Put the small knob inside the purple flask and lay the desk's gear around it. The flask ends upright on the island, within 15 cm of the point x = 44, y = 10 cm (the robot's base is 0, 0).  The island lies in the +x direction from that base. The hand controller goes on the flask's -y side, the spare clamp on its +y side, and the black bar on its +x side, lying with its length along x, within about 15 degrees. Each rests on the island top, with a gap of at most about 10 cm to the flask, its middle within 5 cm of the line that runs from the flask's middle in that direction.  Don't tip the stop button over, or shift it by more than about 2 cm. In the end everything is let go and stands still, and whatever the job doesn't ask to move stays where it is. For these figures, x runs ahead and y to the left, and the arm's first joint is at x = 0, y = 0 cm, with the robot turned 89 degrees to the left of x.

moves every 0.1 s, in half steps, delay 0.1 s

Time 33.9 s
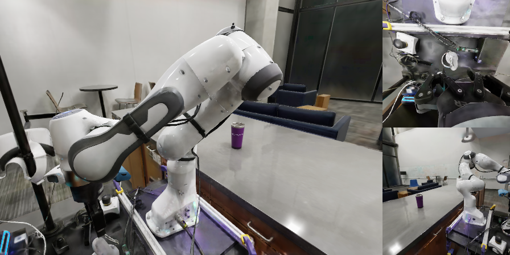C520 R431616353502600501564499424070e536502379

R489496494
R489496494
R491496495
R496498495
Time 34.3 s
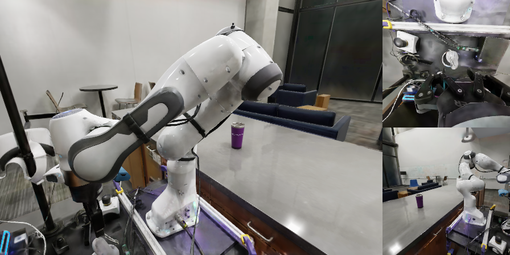C520 R429616353501600500564500424070e536502379

hold
hold
hold
hold
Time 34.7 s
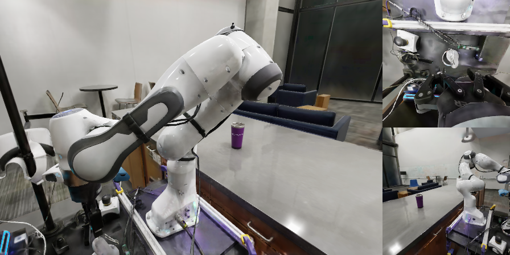C520 R429615352500600500565500424070e535502379

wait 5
R505526503
R510552503500504500500
R512550504
R510558507
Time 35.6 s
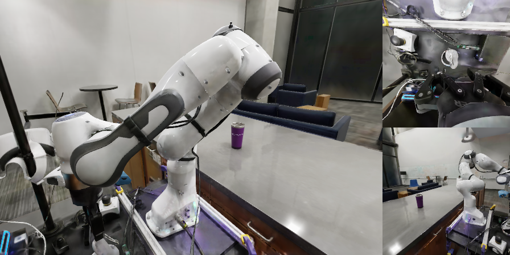C520 R430619351499600499564500424070e534501379

R501556507
R499550506
R497546505
R495540504
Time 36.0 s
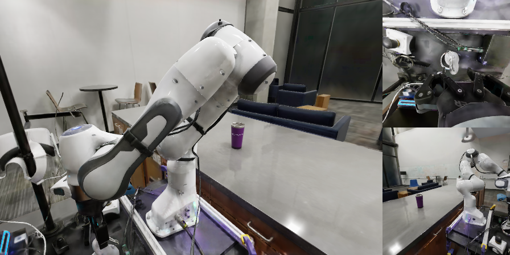C520 R431626352498600500564501423070e529498378

R495536504e456488472
R495532504e463492472
R494526503
R492520503
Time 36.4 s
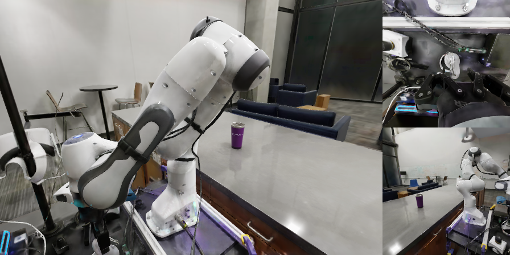C520 R431632352499600500563501422070e524496376

R493518501
R492518498
R493518496
R493512496
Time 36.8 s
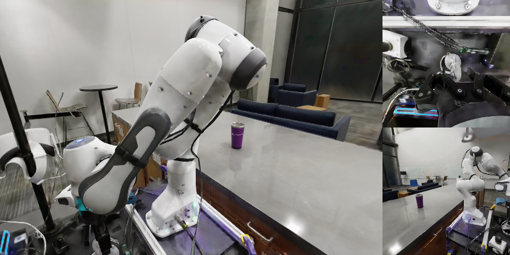C520 R431634353499600501563501422070e521496374

R493506496e486502484
R493502496e491502486
R492502498
R491500500
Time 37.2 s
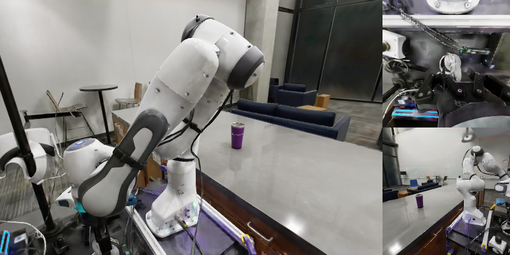C520 R432635352499600500563501422070e520495373

R491500500
R491500500
R496500500
hold
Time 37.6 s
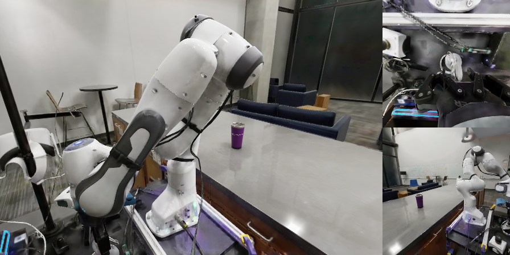C520 R430635353499600500563501423070e519495372

hold
R505500498
R505500498
R504500500
hold
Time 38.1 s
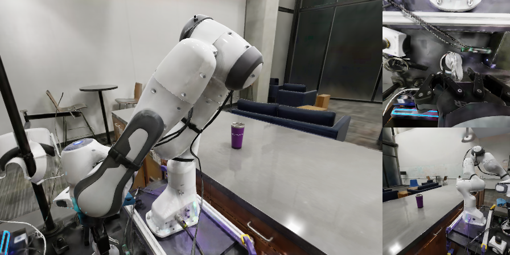C520 R430636352499600500564500423070e519495372

hold
hold
hold
hold
R500498500500500500460
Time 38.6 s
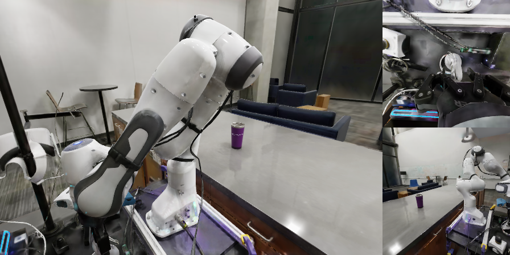C520 R431636352500600500564500423070e519495372

R500498500500500500460
R498498499500500500460
R498498499500500500460
R497498501500500500460
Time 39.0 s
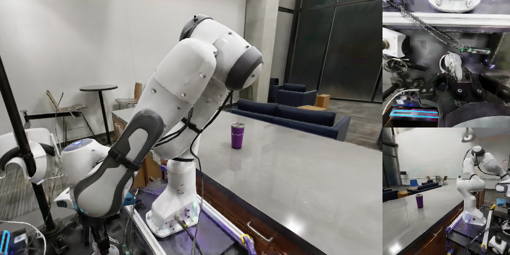C520 R431636352500600500564500423043e519495372

R499498502500500500462
R499498502500500500465
R499498502500500500465
R499498502500500500465
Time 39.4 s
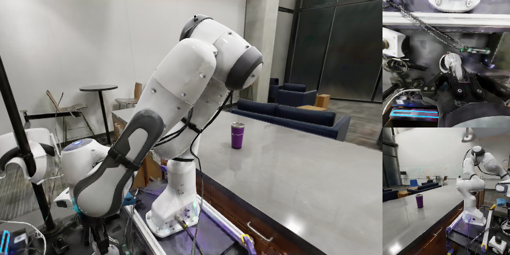C520 R431636352500600500563500423035e519496372

hold
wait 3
R499456502
R500414504
R491384525501508503490
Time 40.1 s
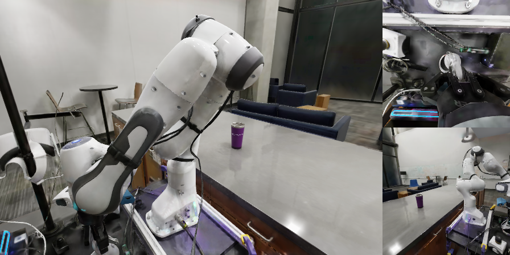C520 R431633352502600499563498423034e521496373

R487372547504516505490
R483398575508522506490
R481424592508528506490
R482450599507530504490
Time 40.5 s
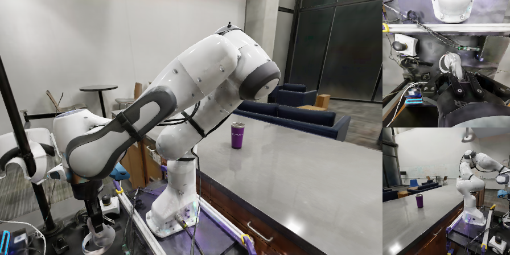C520 R428616357502600497560496420034e535502378

R484464604507532504490
R480470607506532501490
R480472607506532501490
R479474609505534498490
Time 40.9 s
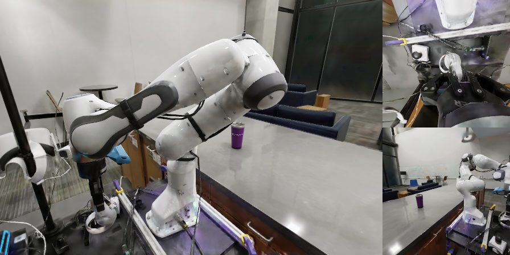C520 R426609370500600497549498413034e540507377

R479474609505534498490e484518444
R482476608505534498490e476514442
R485478610505532498490
R488478609505532498490
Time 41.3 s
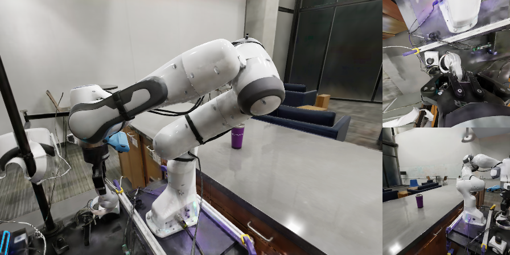C520 R422604383499600498535498406034e539509371

R491480608504530497490
R495484608504530497490
R499486610504530497490
R501488609504528497490
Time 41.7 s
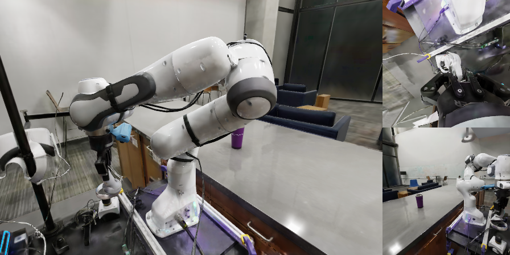C520 R420600398498600498520499402034e534510365

R505492611503528495490
R509494611503530495490e427484457
R510496609503528495490e422480464
R513498609501528494490
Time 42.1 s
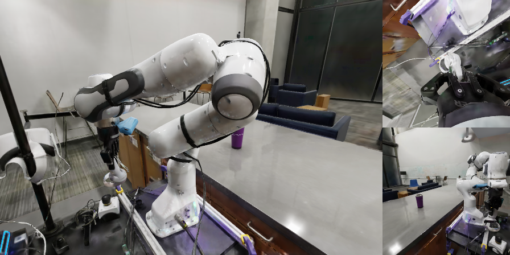C520 R421598412498600499506499400034e528509360

R516498608500528496490
R518500604500528496490
R520502603500528496490
R524502605500530496490
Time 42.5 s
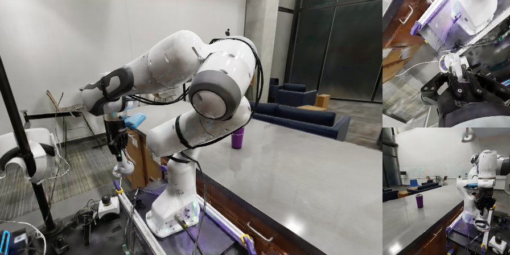C520 R424597426498600499492499400034e519507355

R526504606502528496490
R532504607501528498490
R537506605501528498490
R541506603502528496490
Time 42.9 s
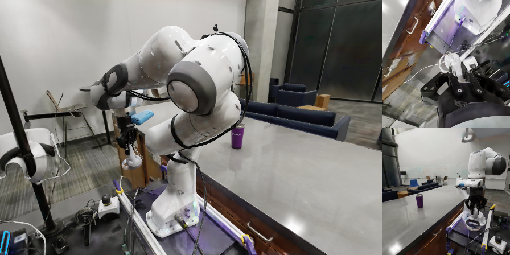C520 R429597439499600499478499403034e510505354

R546508601502528496490e421466517
R552508599502528496490e422466520
R555508597502528496490
R563508592502528496490
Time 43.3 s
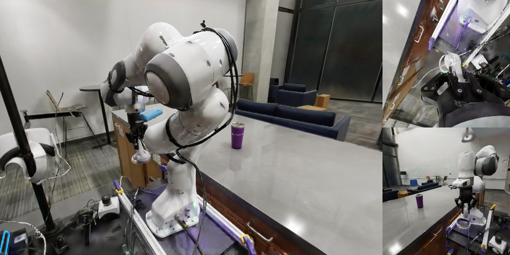C520 R435596450499600499465499406034e503502354

R570508586502528496490
R574508579501528498490
R579508573501528498490
R586510568502530496490
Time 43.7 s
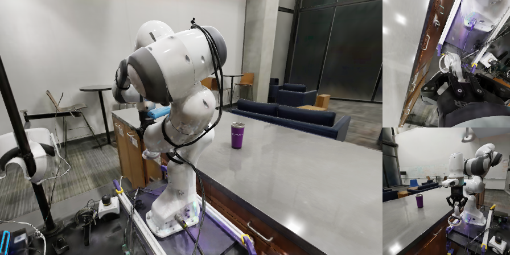C520 R447596461499600499451498413034e494500355

R589512563502530496490
R596514555502530496490
R600516550502530496490
R601516544503528495490
